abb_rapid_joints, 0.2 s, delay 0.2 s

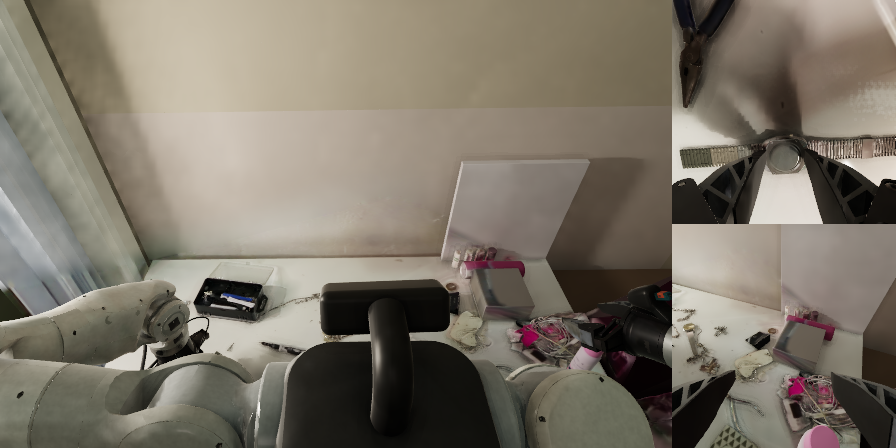R joints -145 -61 169 -130 36 44 62, 252 -405 245, 76 30 -58, 38 -93 1, 80. L joints 113 10 -79 -116 12 -5 -55, 266 378 20, -2 2 -100, -81 59 2, 31. Camera -191 43 876, 75 1 -67, -1 -100 -1
T_ROB_R: MoveAbsJ [-145.1,-60.8,168.7,-130.3,36.3,43.8,62.2], vmax, fine, tool0;
T_ROB_R: g_MoveTo 79.6;
T_ROB_L: MoveAbsJ [112.7,10.4,-79.1,-115.6,11.7,-5.5,-55.0], vmax, fine, tool0;
T_ROB_L: g_MoveTo 30.7;

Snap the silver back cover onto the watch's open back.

T_ROB_L: MoveAbsJ [110.2,12.3,-75.8,-116.3,10.7,-4.9,-52.9], vmax, fine, tool0;
T_ROB_L: g_MoveTo 43.7;
